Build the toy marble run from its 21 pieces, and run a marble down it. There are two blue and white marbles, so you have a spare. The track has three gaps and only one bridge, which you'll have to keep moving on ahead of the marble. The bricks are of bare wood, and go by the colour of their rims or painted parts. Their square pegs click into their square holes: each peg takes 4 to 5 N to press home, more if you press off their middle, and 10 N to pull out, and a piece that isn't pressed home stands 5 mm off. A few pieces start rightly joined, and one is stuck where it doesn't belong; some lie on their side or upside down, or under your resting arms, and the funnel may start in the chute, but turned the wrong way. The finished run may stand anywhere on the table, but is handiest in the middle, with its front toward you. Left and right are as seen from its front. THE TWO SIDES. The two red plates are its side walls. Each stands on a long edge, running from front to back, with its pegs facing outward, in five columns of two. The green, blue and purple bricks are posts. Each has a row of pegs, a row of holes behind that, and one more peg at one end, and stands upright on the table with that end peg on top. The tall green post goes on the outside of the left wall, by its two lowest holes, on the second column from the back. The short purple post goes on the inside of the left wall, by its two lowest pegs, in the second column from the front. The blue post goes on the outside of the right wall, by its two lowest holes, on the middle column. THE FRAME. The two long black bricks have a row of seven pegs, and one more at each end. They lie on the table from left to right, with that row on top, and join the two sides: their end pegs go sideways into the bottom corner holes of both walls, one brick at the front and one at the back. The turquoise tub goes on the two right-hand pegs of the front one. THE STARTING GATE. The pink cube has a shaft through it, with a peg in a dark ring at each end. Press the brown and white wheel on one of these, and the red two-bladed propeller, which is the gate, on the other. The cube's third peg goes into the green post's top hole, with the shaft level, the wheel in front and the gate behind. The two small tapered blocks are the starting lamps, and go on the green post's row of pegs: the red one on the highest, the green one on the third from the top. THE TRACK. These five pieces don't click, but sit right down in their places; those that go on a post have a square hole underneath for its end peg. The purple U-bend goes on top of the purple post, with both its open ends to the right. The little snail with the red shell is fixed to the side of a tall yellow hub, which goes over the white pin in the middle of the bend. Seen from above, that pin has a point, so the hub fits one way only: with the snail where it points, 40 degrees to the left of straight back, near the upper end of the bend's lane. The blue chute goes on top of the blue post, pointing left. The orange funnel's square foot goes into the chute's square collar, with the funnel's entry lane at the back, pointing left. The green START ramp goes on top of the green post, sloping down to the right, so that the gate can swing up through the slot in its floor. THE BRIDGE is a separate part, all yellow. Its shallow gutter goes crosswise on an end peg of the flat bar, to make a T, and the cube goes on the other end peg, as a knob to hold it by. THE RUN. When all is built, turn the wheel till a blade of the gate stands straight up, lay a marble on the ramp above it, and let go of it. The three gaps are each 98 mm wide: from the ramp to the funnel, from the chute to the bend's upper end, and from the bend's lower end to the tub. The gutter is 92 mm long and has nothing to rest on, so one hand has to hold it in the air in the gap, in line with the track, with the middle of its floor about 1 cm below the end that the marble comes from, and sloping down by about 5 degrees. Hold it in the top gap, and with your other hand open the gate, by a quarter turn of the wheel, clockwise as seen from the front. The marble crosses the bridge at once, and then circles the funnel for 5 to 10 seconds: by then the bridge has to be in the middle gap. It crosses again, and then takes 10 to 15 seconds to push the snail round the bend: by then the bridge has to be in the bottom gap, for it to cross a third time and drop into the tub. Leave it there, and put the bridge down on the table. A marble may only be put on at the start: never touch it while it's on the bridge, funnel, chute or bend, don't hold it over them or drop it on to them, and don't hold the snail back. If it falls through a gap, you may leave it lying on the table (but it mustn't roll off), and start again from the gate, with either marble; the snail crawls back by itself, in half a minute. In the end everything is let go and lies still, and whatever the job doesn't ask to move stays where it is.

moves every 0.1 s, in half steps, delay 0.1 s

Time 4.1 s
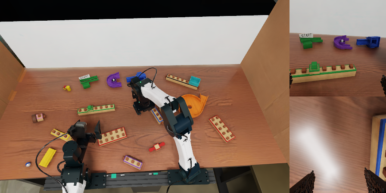C556 R504726373502600499589499546059 L436700346507509599600493494103

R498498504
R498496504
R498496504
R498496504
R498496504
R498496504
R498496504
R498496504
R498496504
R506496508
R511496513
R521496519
